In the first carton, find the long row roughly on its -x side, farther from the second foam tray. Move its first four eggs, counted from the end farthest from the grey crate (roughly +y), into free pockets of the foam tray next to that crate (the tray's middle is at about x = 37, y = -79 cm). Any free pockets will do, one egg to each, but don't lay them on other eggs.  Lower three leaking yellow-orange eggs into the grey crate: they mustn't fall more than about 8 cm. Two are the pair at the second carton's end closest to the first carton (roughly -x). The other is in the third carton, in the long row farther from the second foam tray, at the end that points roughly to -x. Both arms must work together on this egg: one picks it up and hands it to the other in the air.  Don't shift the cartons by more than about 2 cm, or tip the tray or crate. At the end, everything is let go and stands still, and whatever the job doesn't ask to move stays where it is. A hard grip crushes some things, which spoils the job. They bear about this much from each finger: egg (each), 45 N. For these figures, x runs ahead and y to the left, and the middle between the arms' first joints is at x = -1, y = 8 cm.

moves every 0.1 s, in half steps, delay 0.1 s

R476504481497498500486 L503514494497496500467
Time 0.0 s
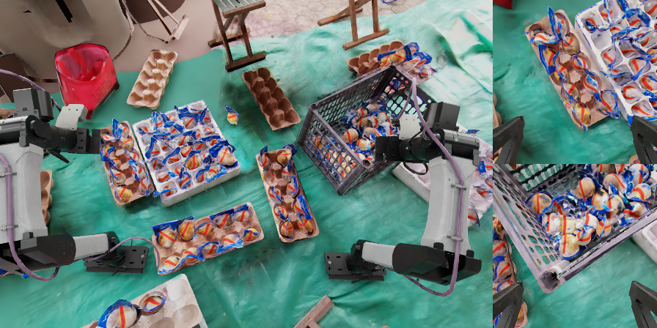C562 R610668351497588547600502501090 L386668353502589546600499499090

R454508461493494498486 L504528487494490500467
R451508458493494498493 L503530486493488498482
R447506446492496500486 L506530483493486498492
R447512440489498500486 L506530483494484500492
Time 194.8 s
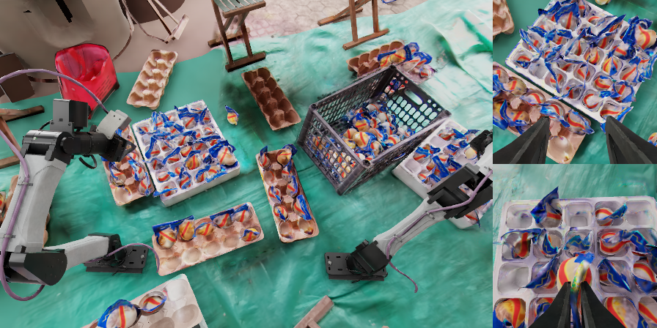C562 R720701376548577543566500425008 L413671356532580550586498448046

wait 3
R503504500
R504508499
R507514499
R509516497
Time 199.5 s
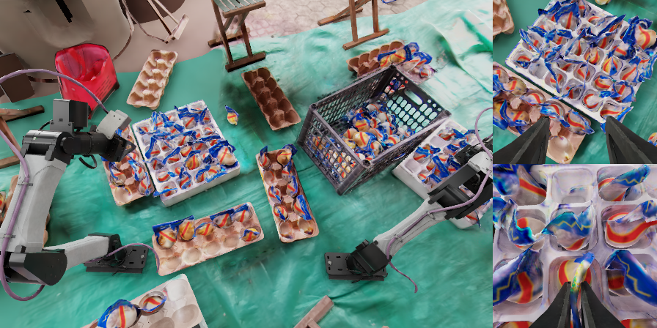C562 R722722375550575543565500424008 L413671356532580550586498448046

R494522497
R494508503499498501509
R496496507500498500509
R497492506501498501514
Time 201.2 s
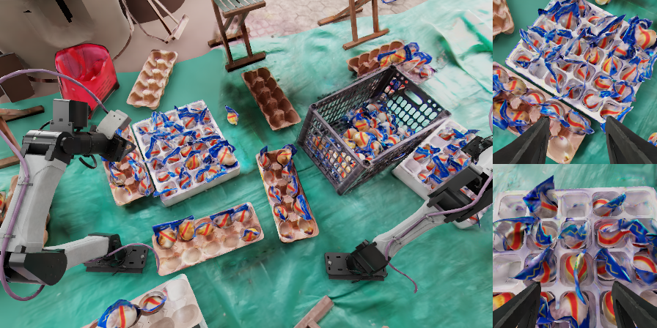C562 R716704371550575544566500425060 L413671356532580550586498448046

R464444471
R489464491
R492486494
R492488494
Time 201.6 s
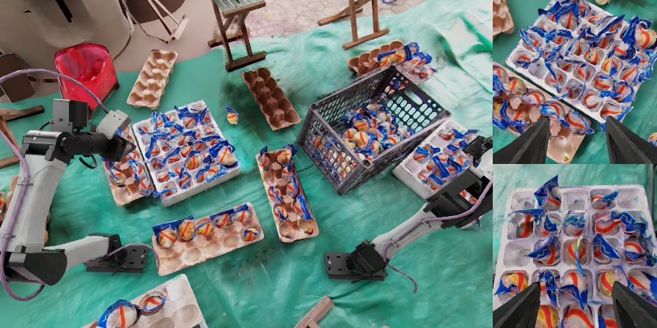C562 R711698367550575544566500425060 L413671356532580550586498448046

R492488494
R493486496
R496480496
R499478499
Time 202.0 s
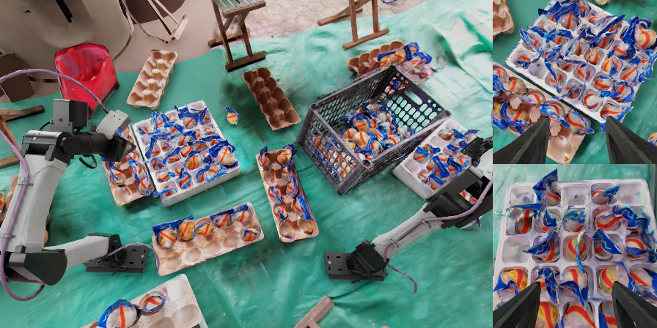C562 R710699367549576543566500425060 L413671356532580550586498448046

R500482500
R500492500
hold
hold
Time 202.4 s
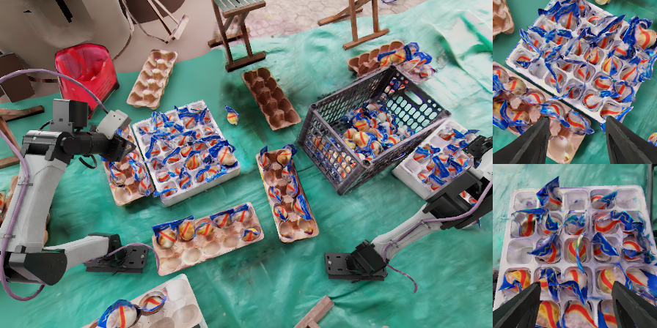C562 R710696366550575544566500425060 L413671356532580550586498448046

hold
hold
hold
hold
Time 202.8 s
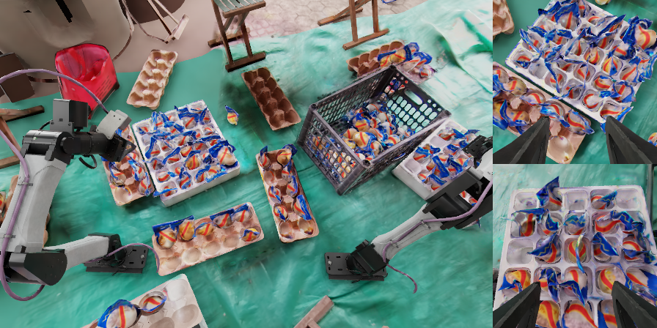C562 R710696366550575544566500425060 L413671356532580550586498448046

hold
hold
hold
hold
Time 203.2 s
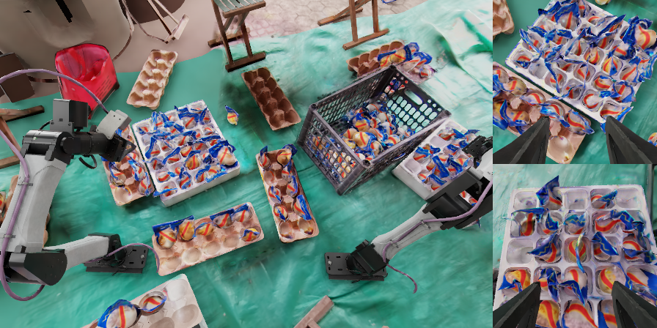C562 R710696366550575544566500425060 L413671356532580550586498448046

hold
hold
hold
hold
